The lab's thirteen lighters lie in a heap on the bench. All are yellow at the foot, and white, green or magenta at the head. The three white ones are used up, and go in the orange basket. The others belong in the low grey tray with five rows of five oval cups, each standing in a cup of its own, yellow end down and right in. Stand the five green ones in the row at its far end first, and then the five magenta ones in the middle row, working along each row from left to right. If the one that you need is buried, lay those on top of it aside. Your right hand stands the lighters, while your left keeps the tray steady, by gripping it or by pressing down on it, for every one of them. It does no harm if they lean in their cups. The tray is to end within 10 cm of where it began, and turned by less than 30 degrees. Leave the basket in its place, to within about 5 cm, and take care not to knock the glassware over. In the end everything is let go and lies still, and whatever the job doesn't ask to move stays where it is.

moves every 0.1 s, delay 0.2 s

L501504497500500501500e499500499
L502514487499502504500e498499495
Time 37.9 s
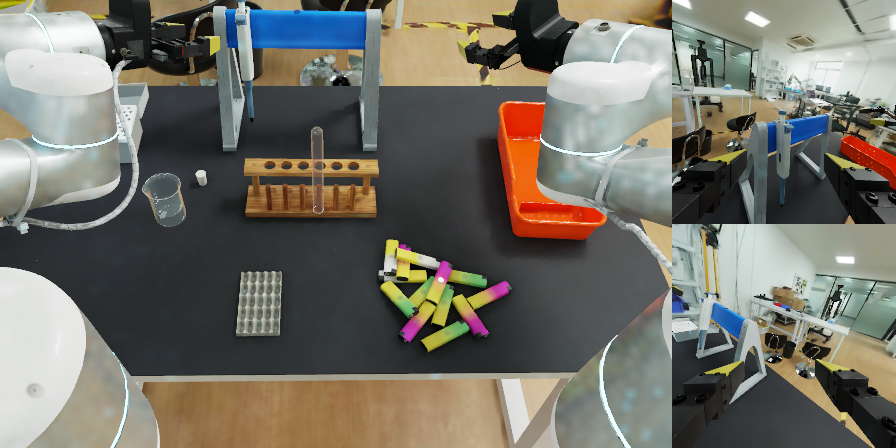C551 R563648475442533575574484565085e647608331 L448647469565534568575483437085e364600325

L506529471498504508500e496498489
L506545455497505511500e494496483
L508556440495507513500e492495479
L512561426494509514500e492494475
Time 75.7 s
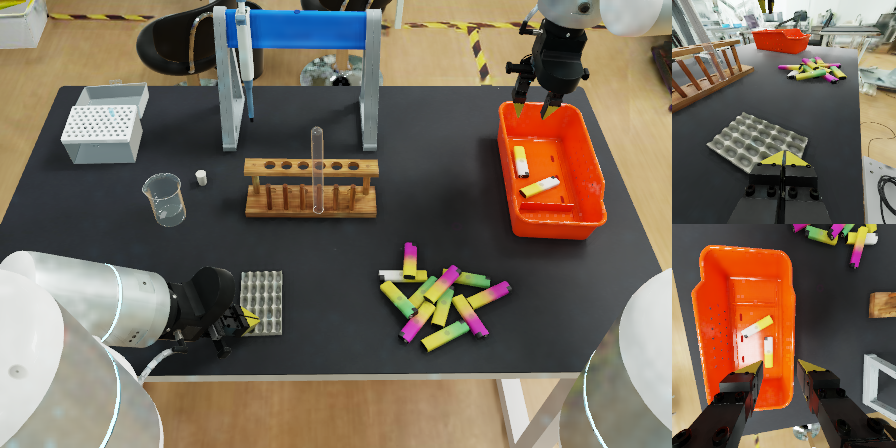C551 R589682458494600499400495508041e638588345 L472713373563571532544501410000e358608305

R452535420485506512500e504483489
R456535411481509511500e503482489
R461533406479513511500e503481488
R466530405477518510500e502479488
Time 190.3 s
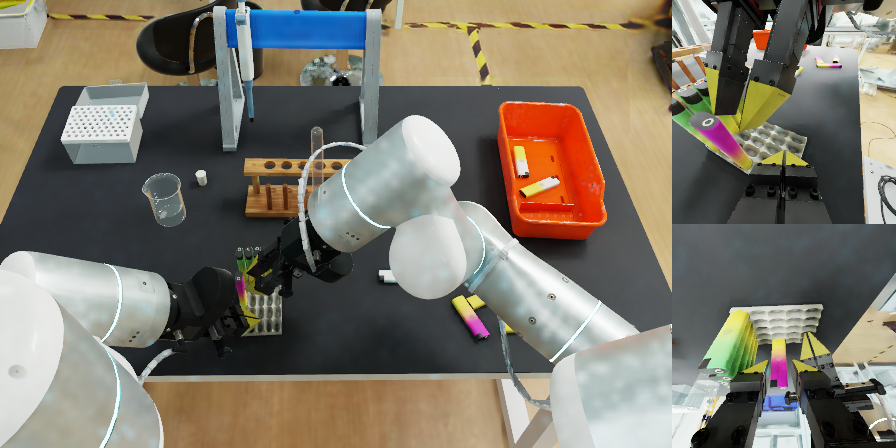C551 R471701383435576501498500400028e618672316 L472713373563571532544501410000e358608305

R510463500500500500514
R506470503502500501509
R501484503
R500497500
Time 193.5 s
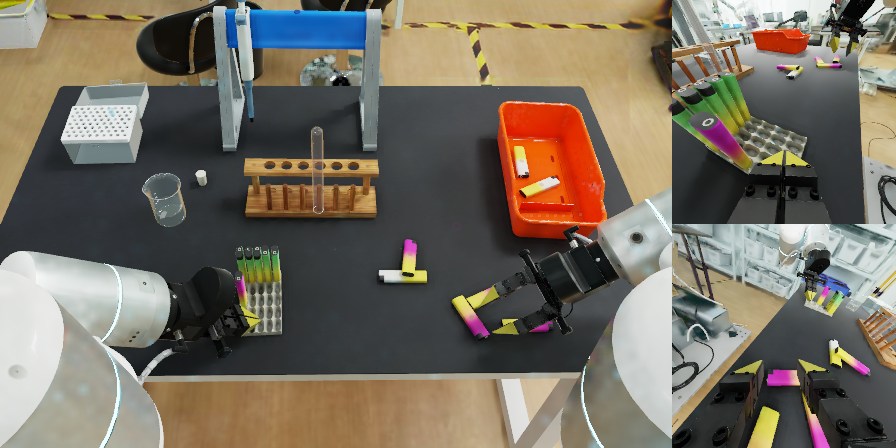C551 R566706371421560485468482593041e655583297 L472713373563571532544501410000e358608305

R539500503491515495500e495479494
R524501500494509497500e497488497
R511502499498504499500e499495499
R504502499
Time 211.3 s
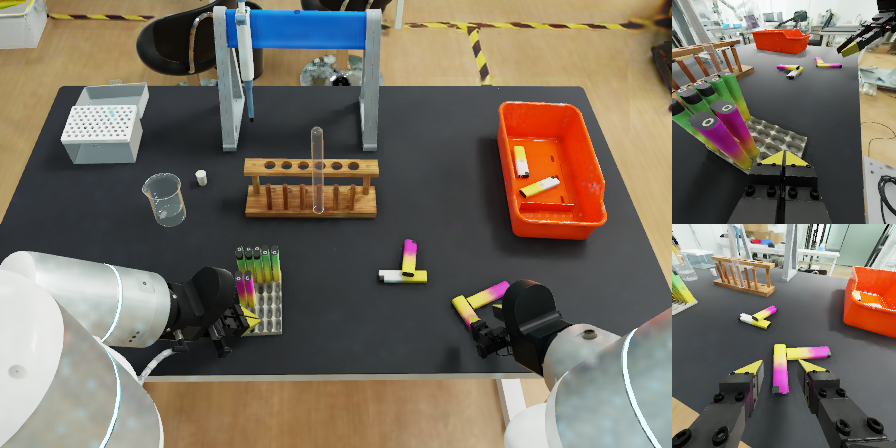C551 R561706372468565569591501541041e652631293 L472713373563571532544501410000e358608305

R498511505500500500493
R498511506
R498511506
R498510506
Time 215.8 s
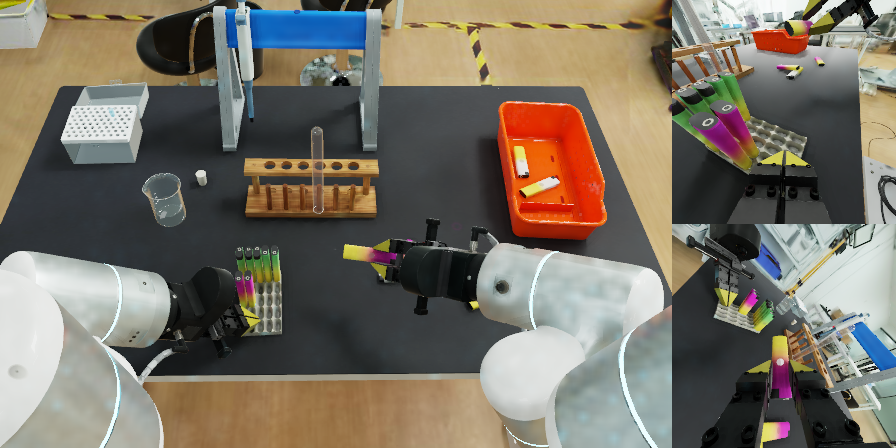C551 R517688388429547552506430571020e648627319 L472713373563571532544501410000e358608305

R461493501529470485490e490496525
R462496498528470486490e490495526
R467502500530469485490e489495526
R468502497529470486490e489496524
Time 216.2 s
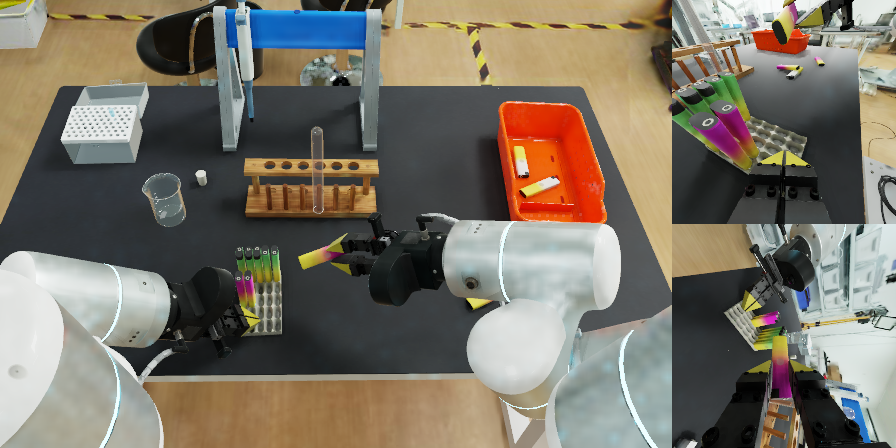C551 R500685387419546536464412531020e645626328 L472713373563571532544501410000e358608305

R470502496529470487490e488495523
R475507500529471487490e488495523
R478508499528472488490e488495522
R481510499527473488490e488495521
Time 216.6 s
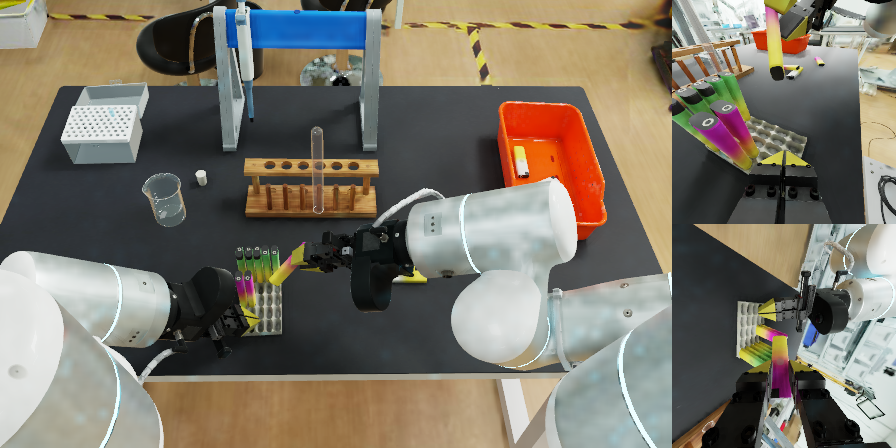C551 R487687383416551519445421472020e641624337 L472713373563571532544501410000e358608305

R484511500525473489490e488495520
R486511503524474490490e488495519
R489512503523476491490e488495518
R491512504521477491490e489495516
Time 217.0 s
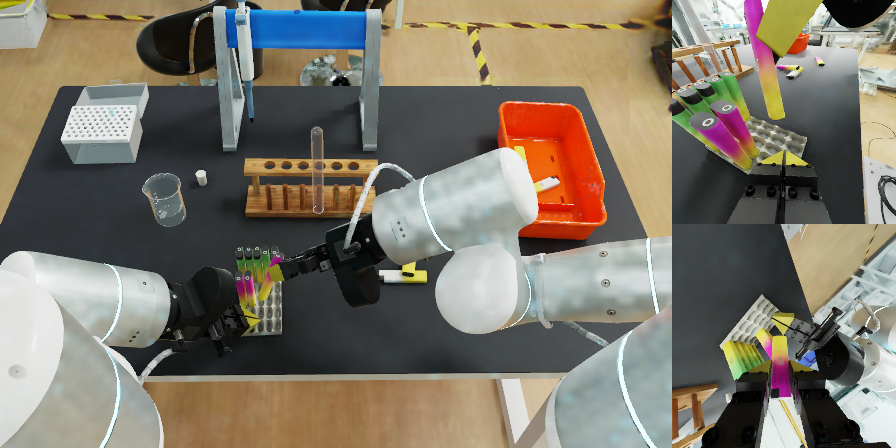C551 R480691381420560506456449426020e636622344 L472713373563571532544501410000e358608305

R494512504518479491490e490495515
R495510507517481492490e490495513
R497510507515483493490e491496512
R498509507513485494490e492496510
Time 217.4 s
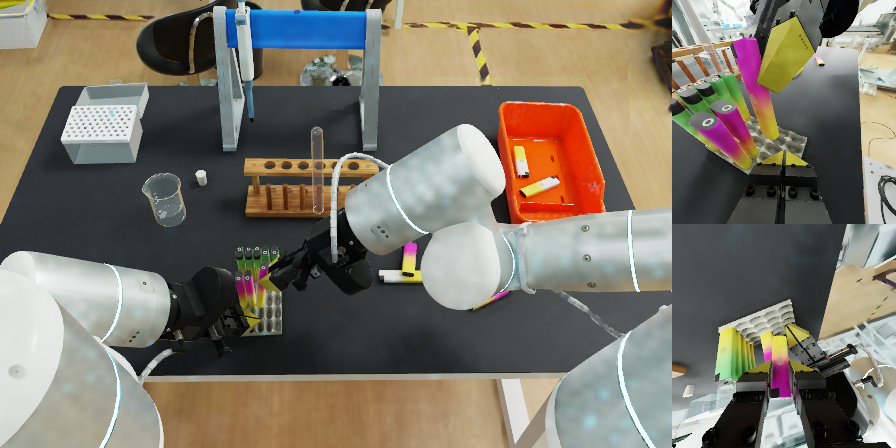C551 R476696381427568499481478404020e632621350 L472713373563571532544501410000e358608305

R499508506510488495490e493497508
R499507505508491496490e495497507
R500505505506493497490e496498505
R501504503504496498490e498498503
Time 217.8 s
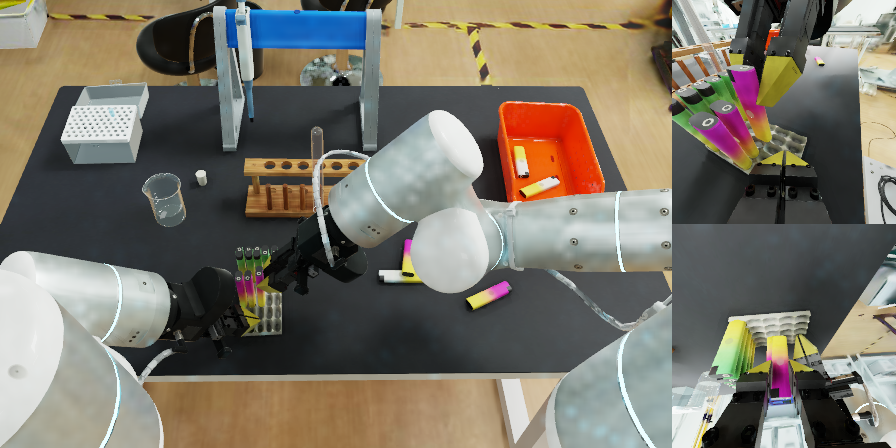C551 R475699382433574497500495400020e629620354 L472713373563571532544501410000e358608305

R501502503e499499501
R502503501
R502502501
R502502501
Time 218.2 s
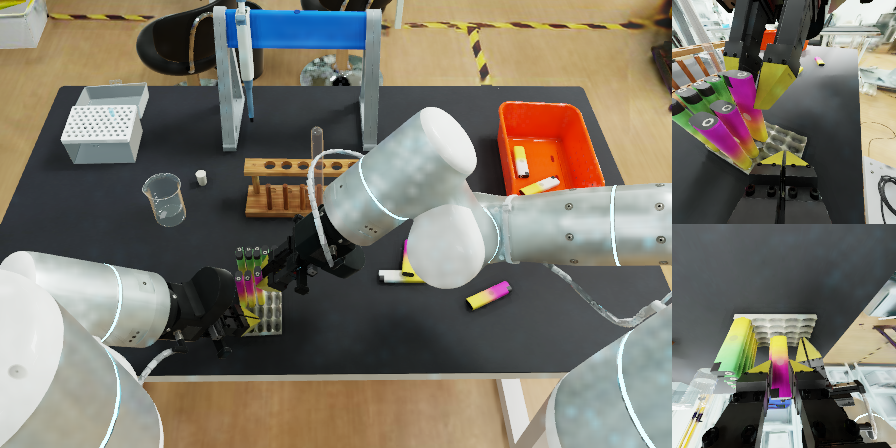C551 R475700383434575497505500400020e628619355 L472713373563571532544501410000e358608305

R502502501
R502502501
R501502501
hold
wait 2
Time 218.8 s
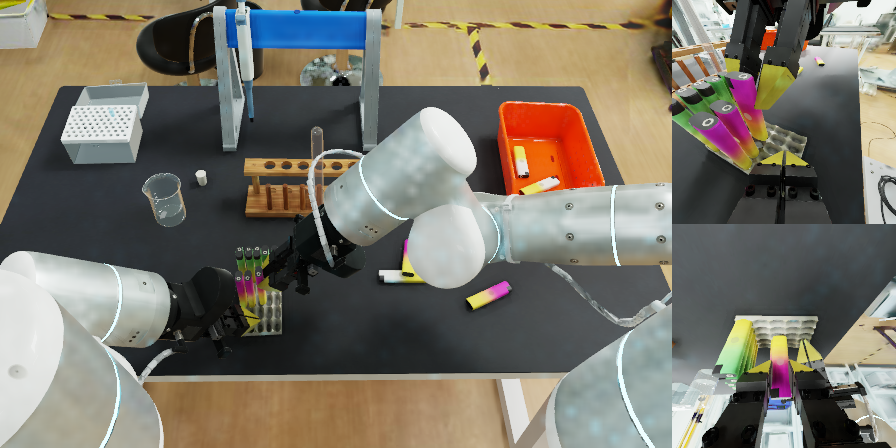C551 R475700383434575497505500400020e628619355 L472713373563571532544501410000e358608305

hold
R499501500
R498501501
R496502501
R496502502
R497502501
R498502501
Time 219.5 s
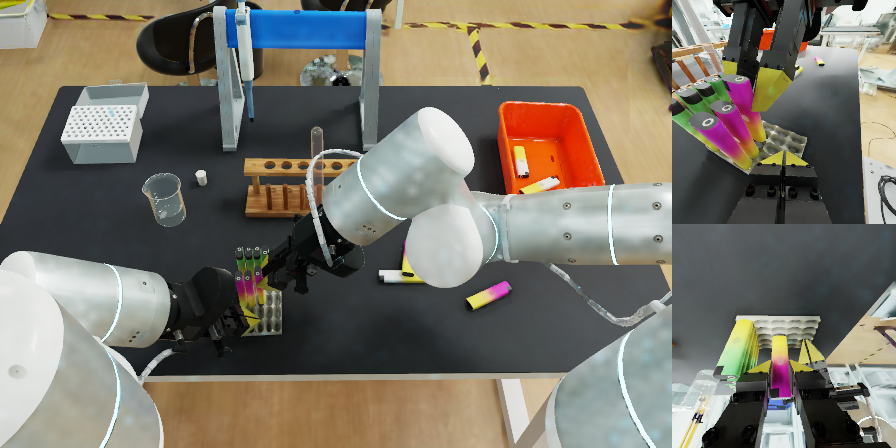C551 R475701384435576497505500400020e628620355 L472713373563571532544501410000e358608305

R499503500
R499503500
R499502500
R499502500
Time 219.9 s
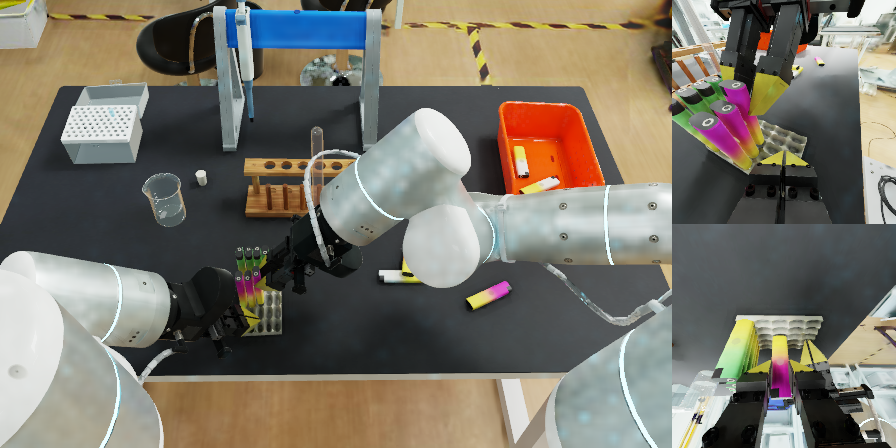C551 R474702384435576497505500400020e627620356 L472713373563571532544501410000e358608305

hold
R500502500
R500502500
R500503500
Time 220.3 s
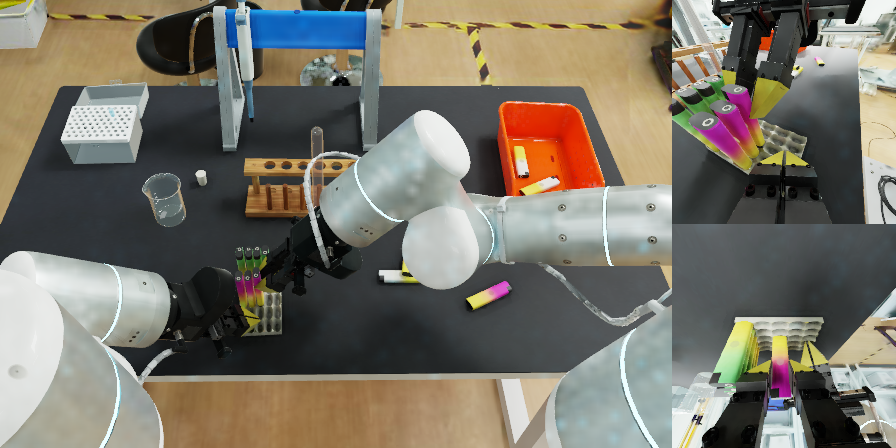C551 R474703384435576497504500400020e627621356 L472713373563571532544501410000e358608305

R499503500
R500503500
R500503500
hold
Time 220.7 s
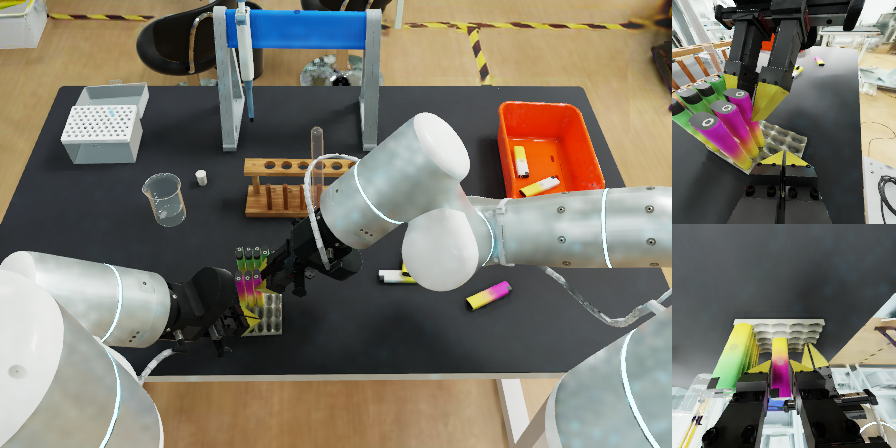C551 R474704384435576497504500400020e627622356 L472713373563571532544501410000e358608305

hold
hold
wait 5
R500500500500504500514
R500500500500508500508
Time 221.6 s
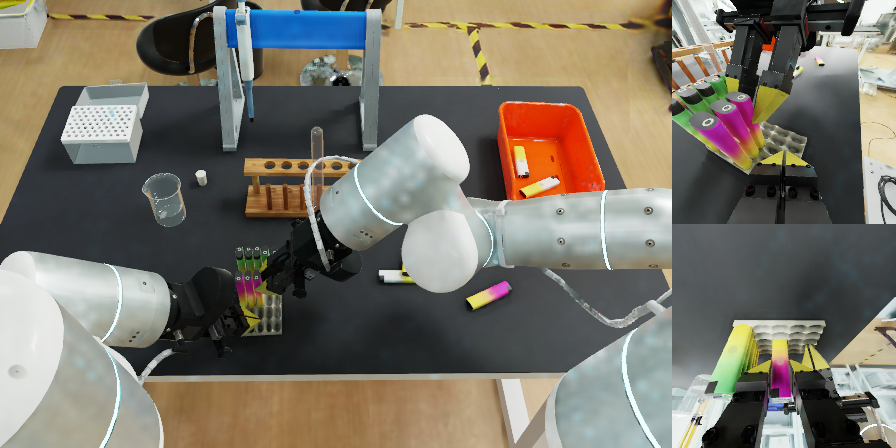C551 R474704384435576497505500400020e627622356 L472713373563571532544501410000e358608305

R500500498500505500500
R500500496
R504495497
R509489498
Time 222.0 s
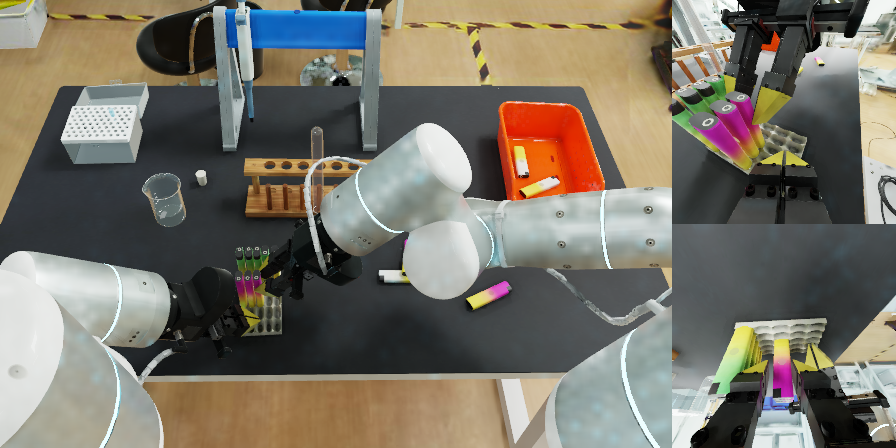C551 R474704385434575502497500400028e627621356 L472713373563571532544501410000e358608305

R509486499
R507485500
R506485499
R506485500
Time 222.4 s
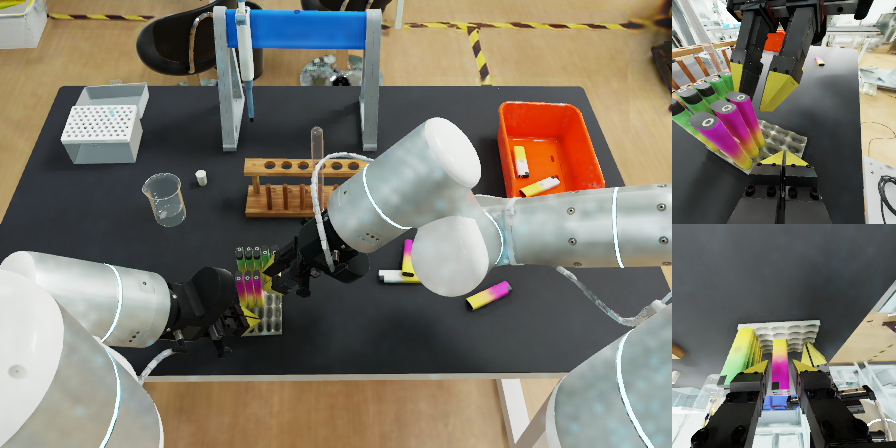C551 R477701384435576502498500400028e629618355 L472713373563571532544501410000e358608305

R505470500500500500514
R504455500500500500514
R501443501501500501509
R499441501
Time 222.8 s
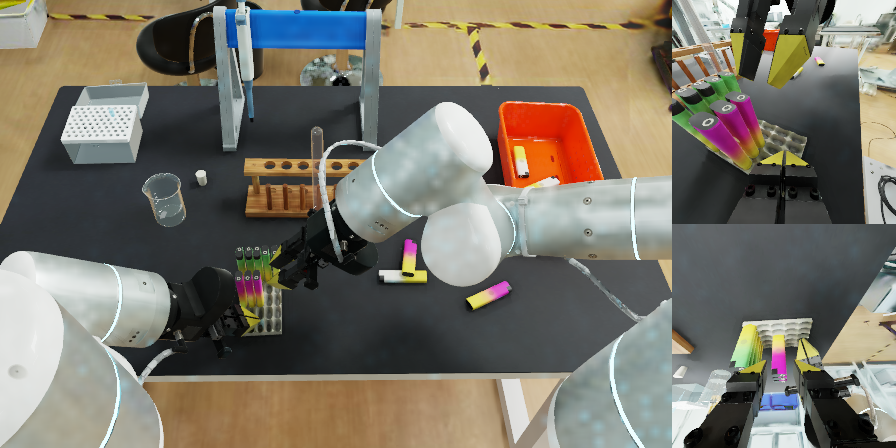C551 R480694384436577501498499400036e632613352 L472713373563571532544501410000e358608305

R500442501
R501442501
R500462501
R499482501
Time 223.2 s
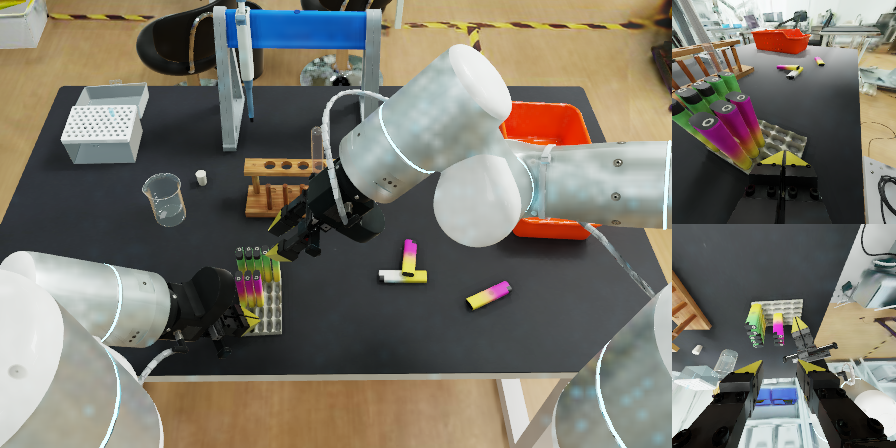C551 R481675384436577501498499400041e636603349 L472713373563571532544501410000e358608305

R500496499
hold
hold
hold
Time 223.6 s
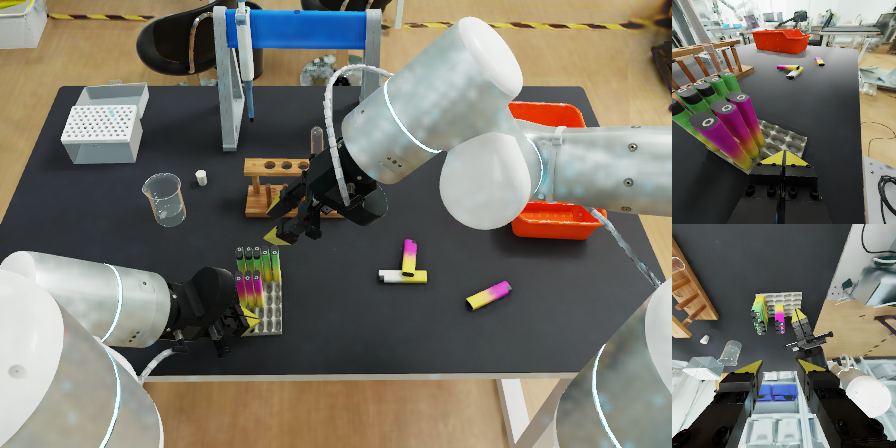C551 R481668384435576502498500400041e637599347 L472713373563571532544501410000e358608305

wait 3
R502503500497501500500e500500500
R508512500491505498500e501497499
R519525499483511495500e501492498
R531537500475517491500e502486497
R541546499468522488500e502482496
R550549499464527487500e502479495
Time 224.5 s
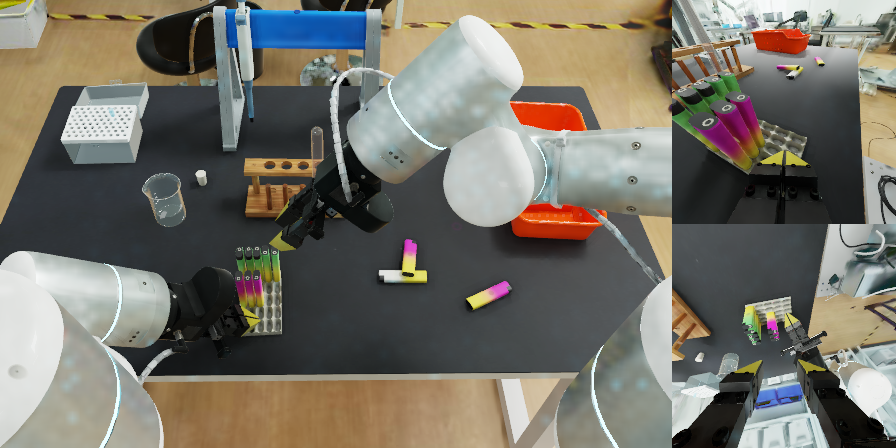C551 R485672383437578495486482403041e638597347 L472713373563571532544501410000e358608305

R559551499461531485500e502476494
R567551498458535482500e501473494
R572547499458538481500e500472494
R575541500459540480500e499471493
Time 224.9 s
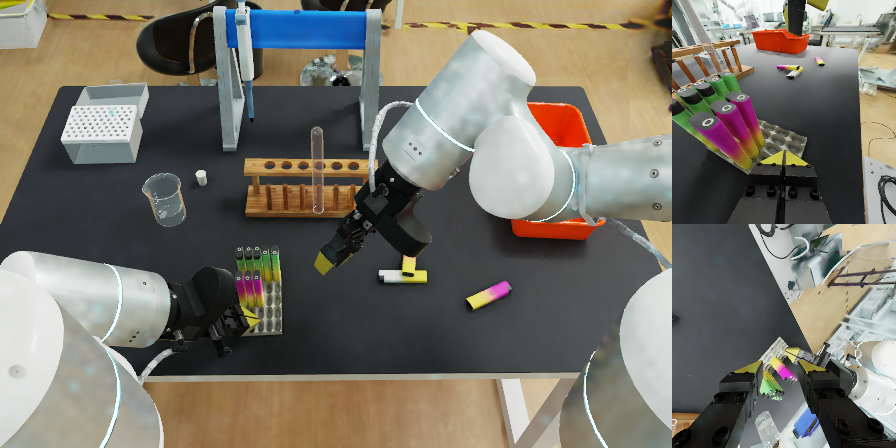C551 R503689381445579474445442439041e638588345 L472713373563571532544501410000e358608305

R578535501459541480500e498470493
R579528505462541481500e496470494
R579522509465540482500e496471493
R575515509469538483500e495473493
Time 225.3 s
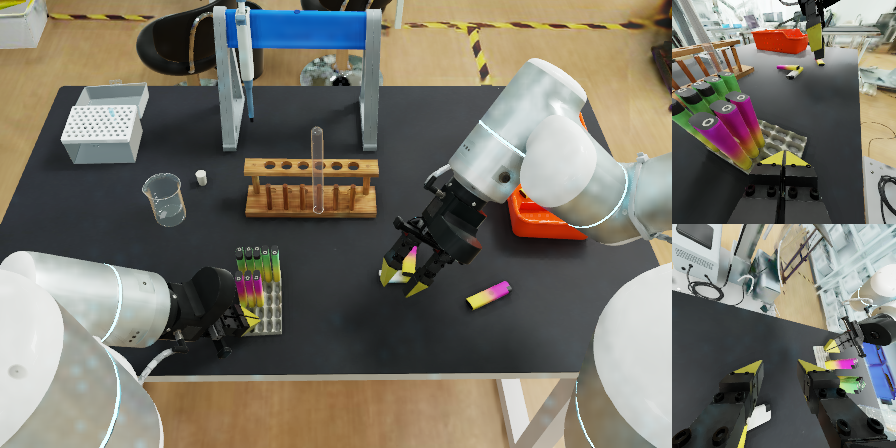C551 R530702381444572459417447519041e637577343 L472713373563571532544501410000e358608305

R570510511473535485500e495475494
R562506511477530488500e495479495
R553504510482525490500e495483496
R541502508488519493500e496487497
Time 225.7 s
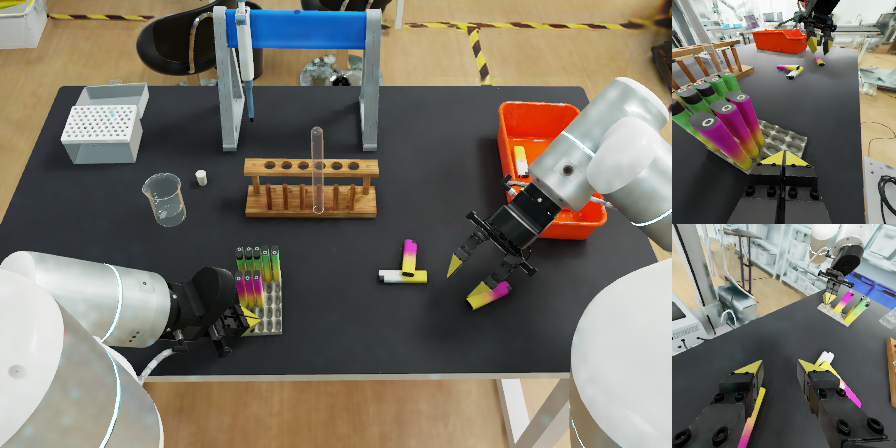C551 R556705385436565459436485575042e635567340 L472713373563571532544501410000e358608305

R526501504493511496500e498492498
R513502501497504498500e499497499
R505502500
R502501500
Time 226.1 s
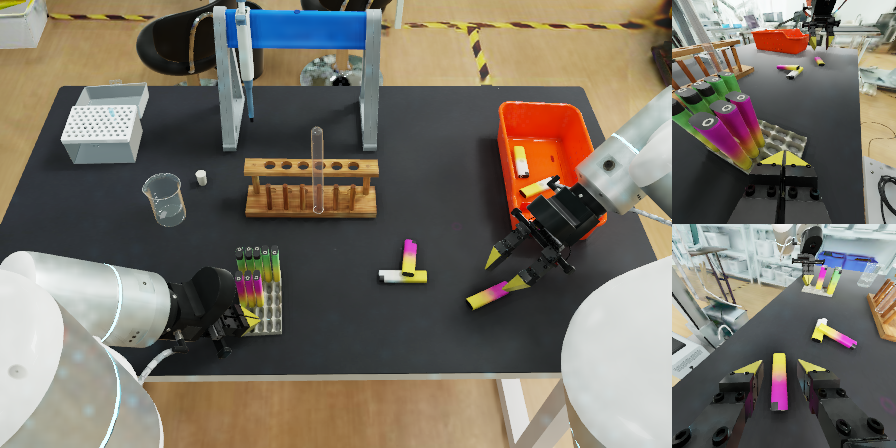C551 R569705388432565464455502589042e634562339 L472713373563571532544501410000e358608305

R502501500
R502501500
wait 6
R498505499500500500489
R497511498501500500489
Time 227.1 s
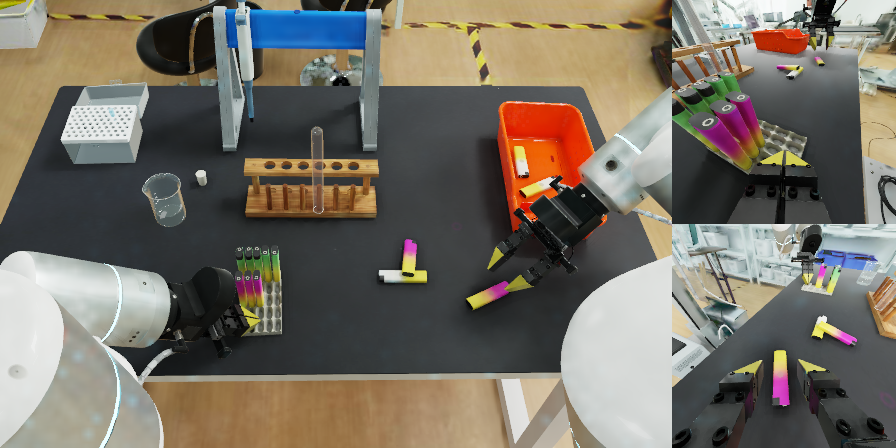C551 R570706388433565464455502589042e634562339 L472713373563571532544501410000e358608305

R495514497501500500493
R494514496
R494512496
R494511497
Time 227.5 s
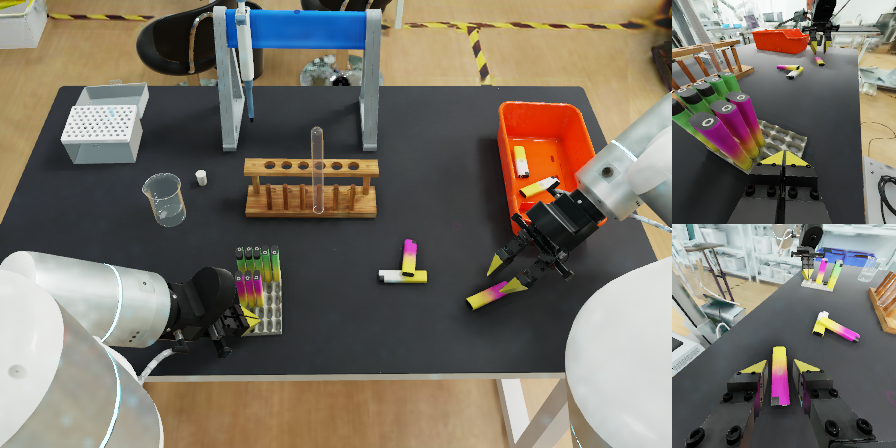C551 R569709388433566466456502590031e635565340 L472713373563571532544501410000e358608305

R496510498
R497508498
R498506498
R499504499
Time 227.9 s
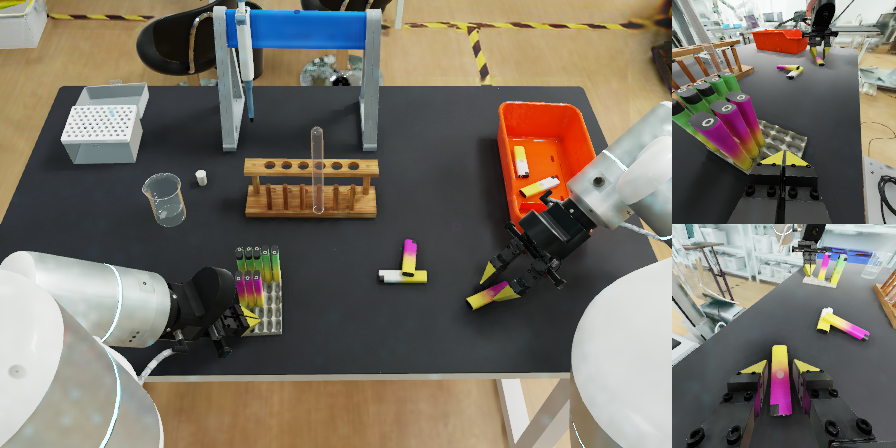C551 R567713387433565465455502590031e635568342 L472713373563571532544501410000e358608305

R499502500500499500481
R499501500500499500481
R499500500500500500489
R499500500500500500492
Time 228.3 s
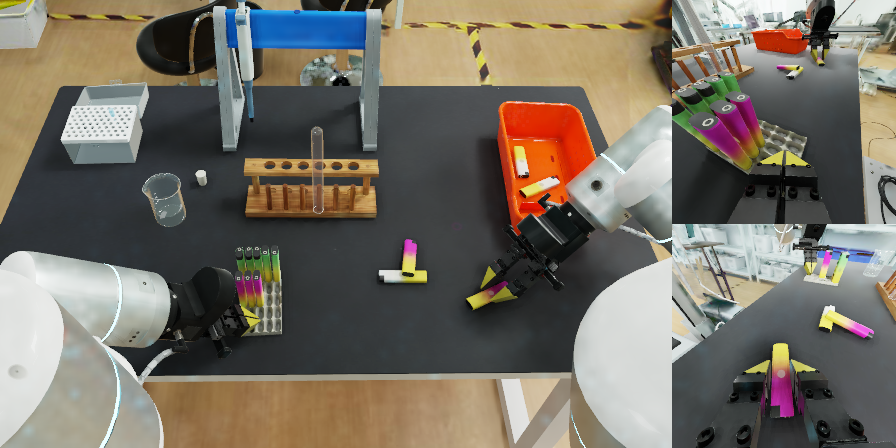C551 R567715386433565465455502589022e635569342 L472713373563571532544501410000e358608305

R499500500500500501492
R499500500500500500492
R500496500
R500492500
R499482500
R499474500
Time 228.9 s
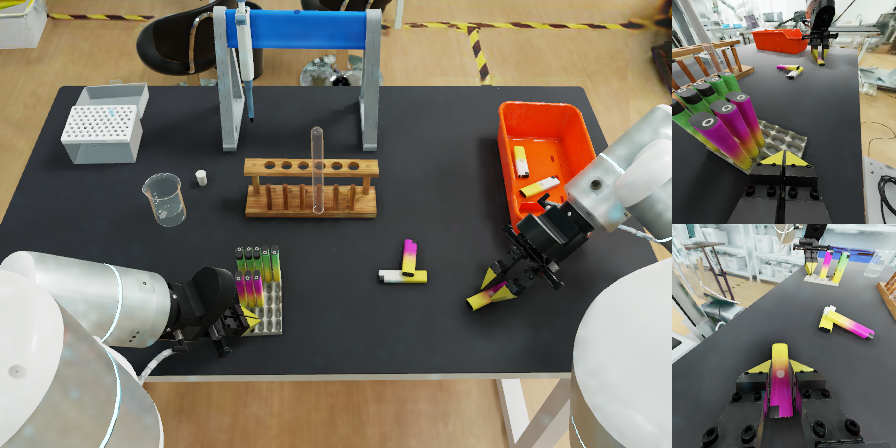C551 R567714386433565465455502589020e635568342 L472713373563571532544501410000e358608305

R499469501
R498467502
R497466501
R497465501
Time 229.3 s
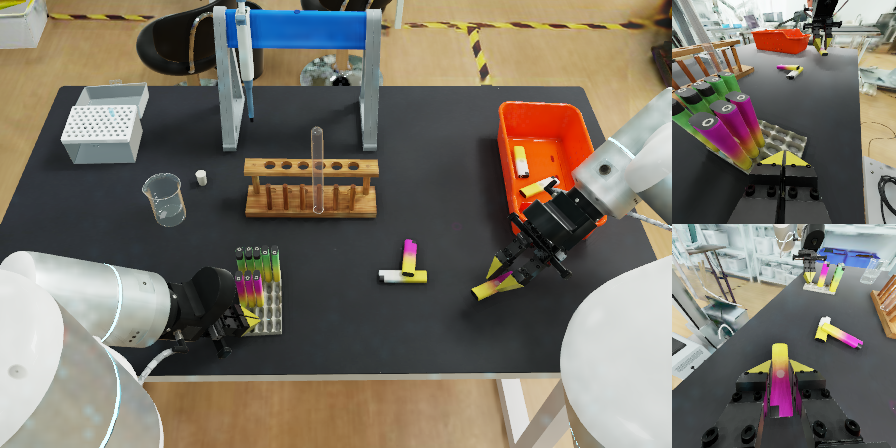C551 R567705386433566464455503589020e634561339 L472713373563571532544501410000e358608305

R498478501
R498491502
R498497500
R498498499
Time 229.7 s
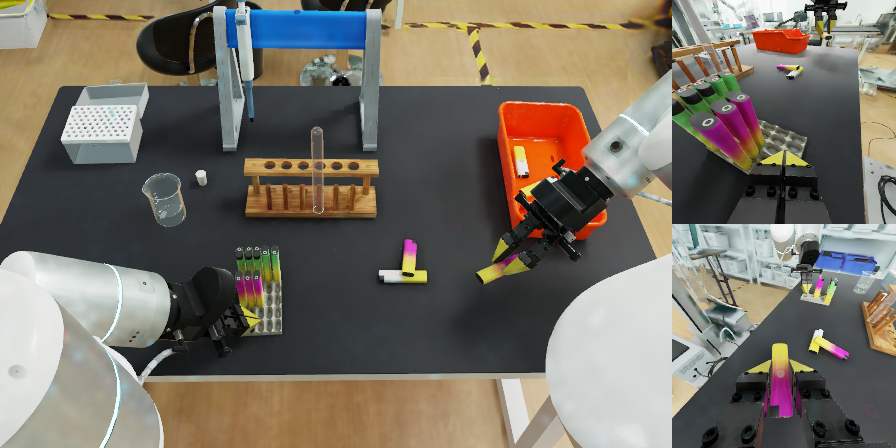C551 R567695387433566465455502589020e632554335 L472713373563571532544501410000e358608305

R498498499
R499499500
hold
hold
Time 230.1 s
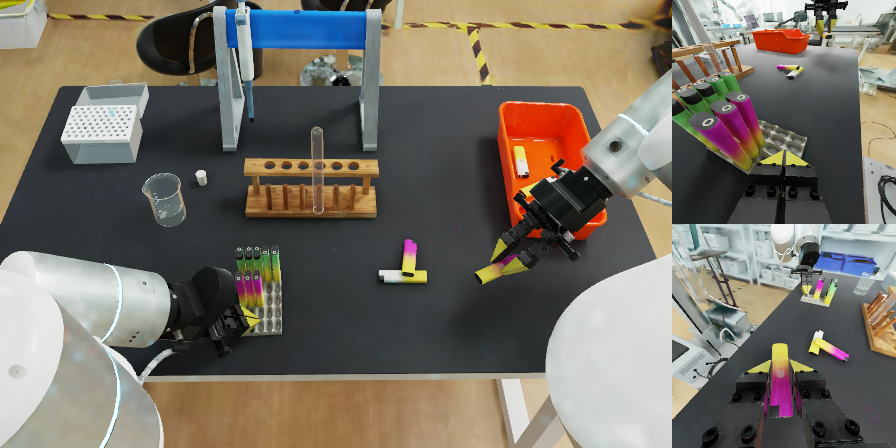C551 R567695386433565465455502589020e632554334 L472713373563571532544501410000e358608305

hold
R499500499501499501490e502502499
R493501496503495503490e505507498
R485503492506490506490e510514497
R476504488509486508490e514521497
R470504485511483510490e517527495
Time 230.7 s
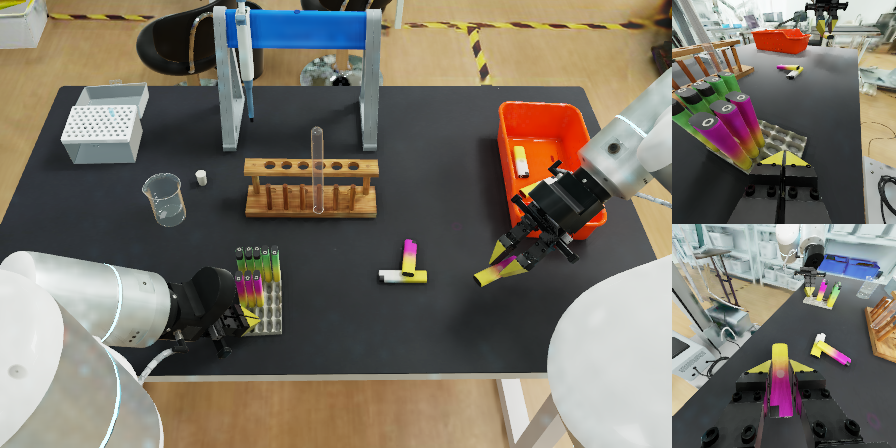C551 R565695385433565463450499587020e634556334 L472713373563571532544501410000e358608305

R464504482514480513490e519534494
R459504480517477516490e520541493
R456504479519474517490e520547492
R453503480521473518490e519552492
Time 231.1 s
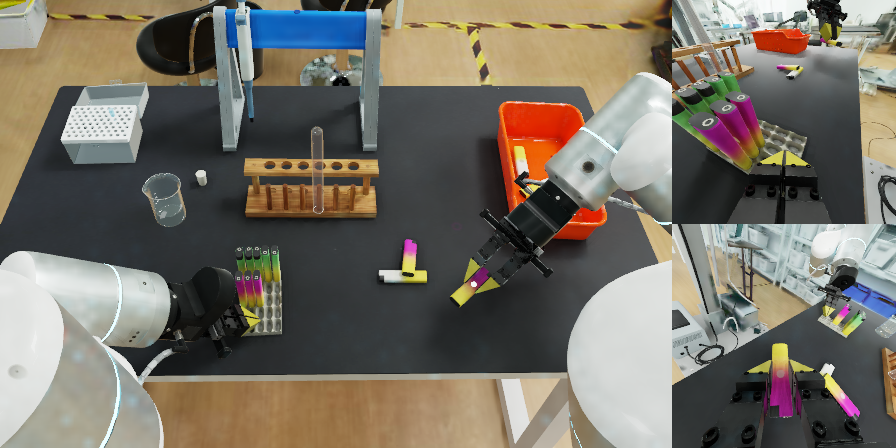C551 R554698378435563456431475568020e640567332 L472713373563571532544501410000e358608305

R452503483524472519490e517557491
R452503484527472520490e514561489
R451502487529472521490e510564488
R451502490530473520490e506567488
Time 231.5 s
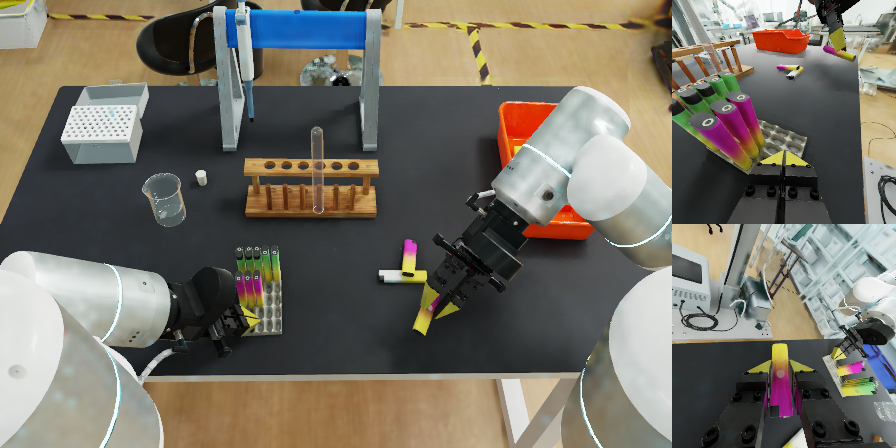C551 R536701369440563451422442522020e647588329 L472713373563571532544501410000e358608305

R450501496530474519490e500569488
R451500501531475519490e495569488
R452499506532476518490e490568488
R454499509532479516490e486566487
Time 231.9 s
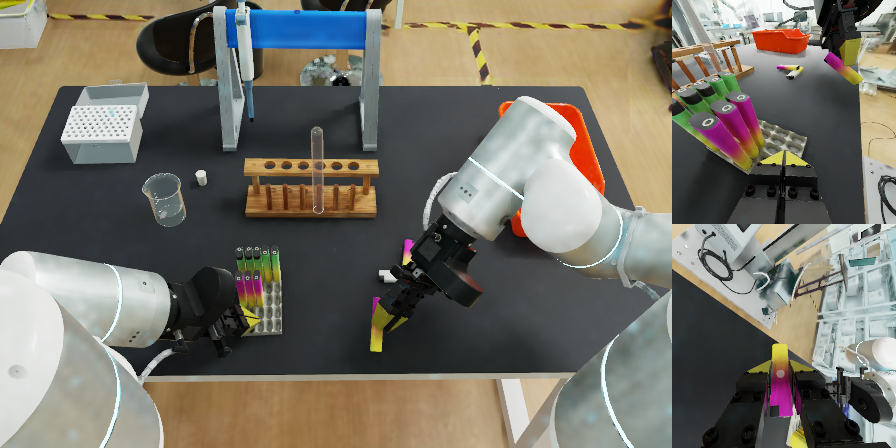C551 R518704365442568455443427462020e648614324 L472713373563571532544501410000e358608305

R454496514531481514490e482563488
R457495517530483512490e478559488
R459492520529485511490e476554489
R463492520526487509490e475549489
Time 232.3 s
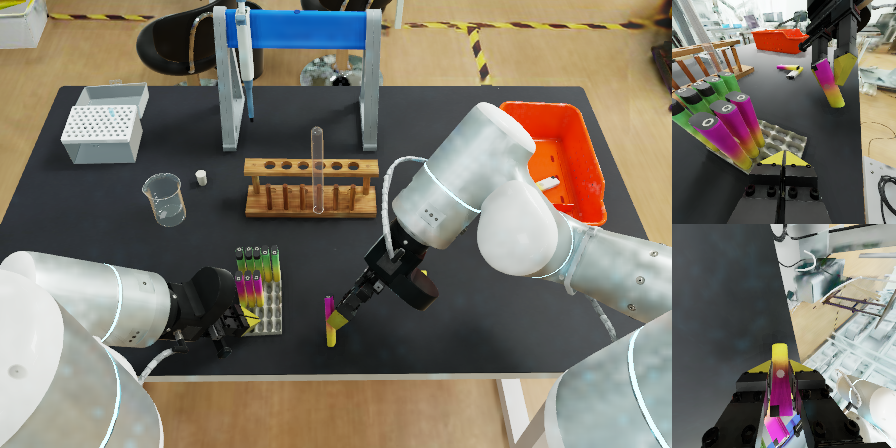C551 R501705369441575470476448418020e643639320 L472713373563571532544501410000e358608305

R468492520523489507490e474543490
R472491520521492506490e475537491
R477491519517494504490e478530492
R481492515513495503490e481524494
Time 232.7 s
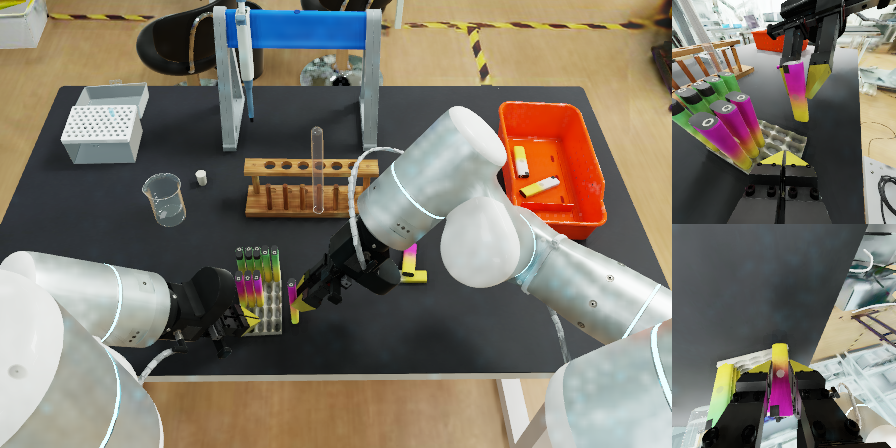C551 R487704377437577486498481402020e633657316 L472713373563571532544501410000e358608305

R486492512510496503490e485518496
R492495507506498502490e492510496
R497498502e497504498
R498498500
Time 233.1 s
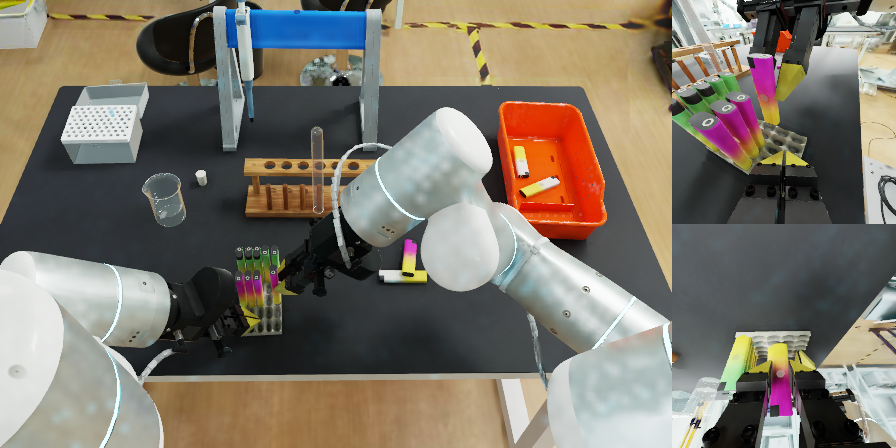C551 R481702383436576496505498400020e626666314 L472713373563571532544501410000e358608305

R499498500
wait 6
R498501500
R497503501
R497504501
R498506501
R498506501
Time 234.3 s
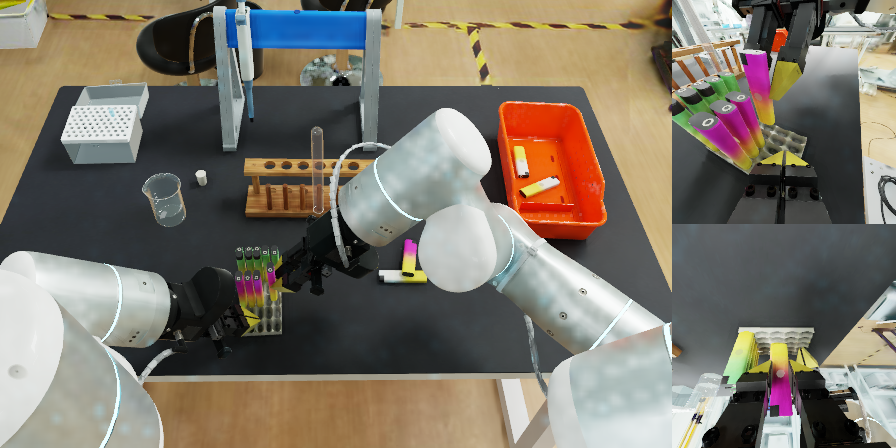C551 R480701383435576497505500400020e625667314 L472713373563571532544501410000e358608305

R498505501
R498505500
R498505500
R498506501
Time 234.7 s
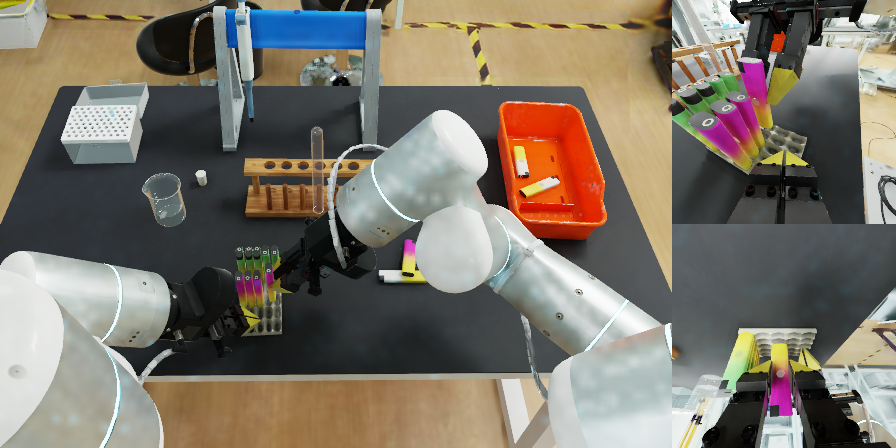C551 R479702384435576497505500400020e625668314 L472713373563571532544501410000e358608305

R497506501
R497506501
R498505500
R500504500
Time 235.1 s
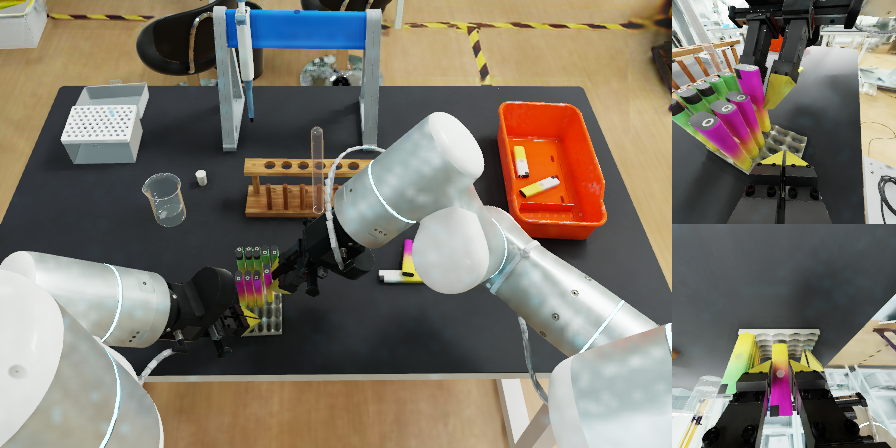C551 R478704384435576497505500400020e624668314 L472713373563571532544501410000e358608305

R500503500
R500502500
R500502500
R500502499
R500502499
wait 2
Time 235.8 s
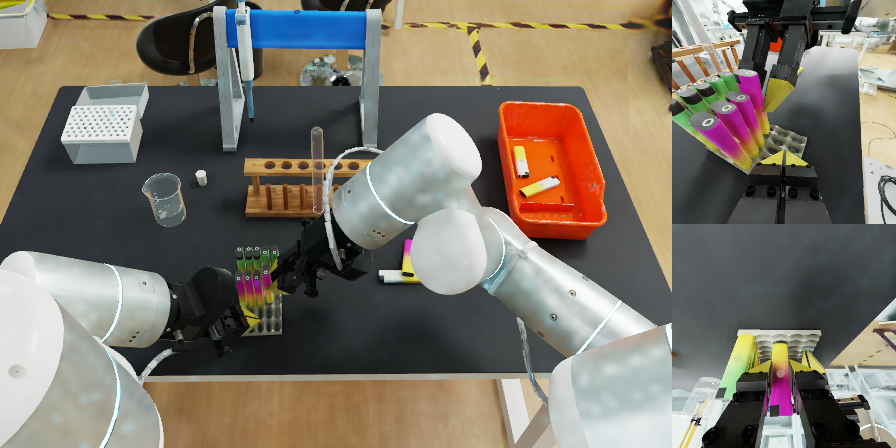C551 R478705384435576496505500400020e623669315 L472713373563571532544501410000e358608305

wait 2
R499501500
R498501500
R498501500
R499501500
R500502500
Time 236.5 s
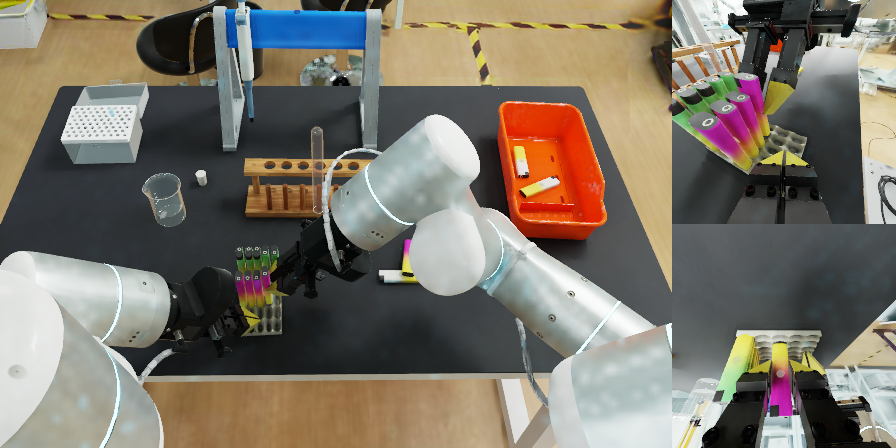C551 R478705384435576496505500400020e623669315 L472713373563571532544501410000e358608305

hold
R500502500
R500502500
R500503500
R500503500
R501504500
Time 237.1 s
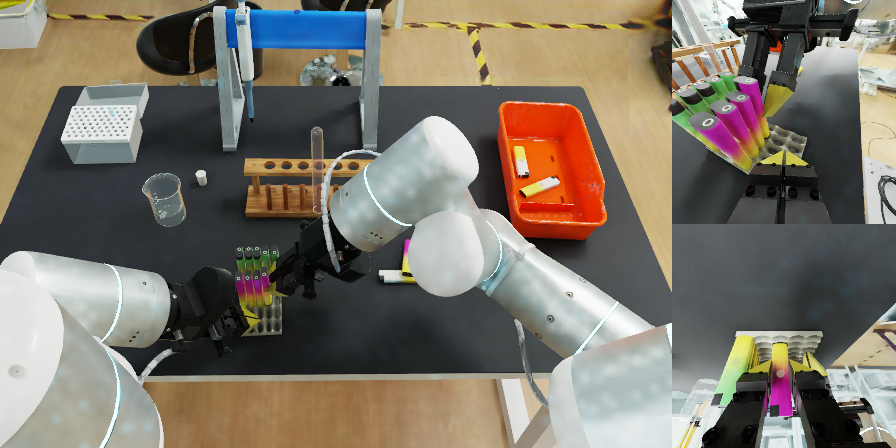C551 R477706384435576496505500400020e623669315 L472713373563571532544501410000e358608305

R501504500
R501504500
R500504499
R500503499
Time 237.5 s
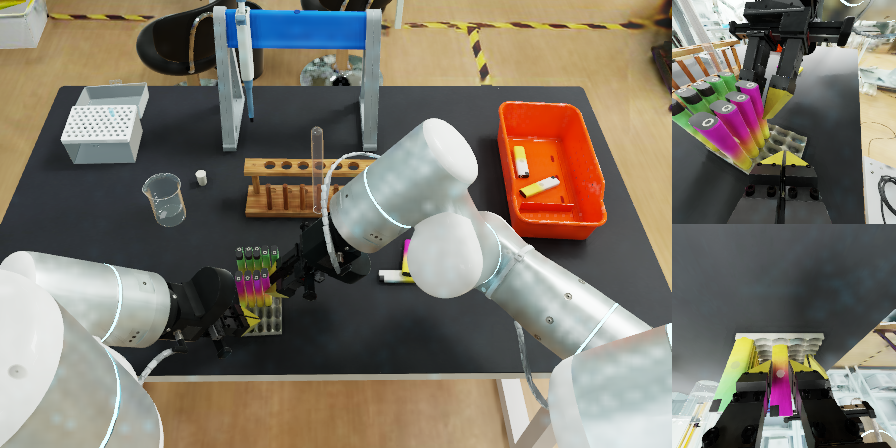C551 R478707384435576496505500400020e623669314 L472713373563571532544501410000e358608305

R501502500
R501500500
hold
hold
